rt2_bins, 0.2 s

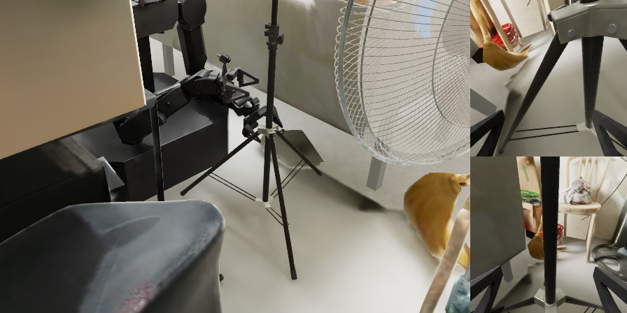R 447 119 -244, 88 47 1, 48 -88 -1, 99. L 448 218 -456, 93 -2 -35, -13 -95 -28, 100. Camera 1401 -813 394, -61 55 -56, 67 74 0

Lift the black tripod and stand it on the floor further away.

0 128 128 128 129 127 127 2 128 128 128 128 128 128 1
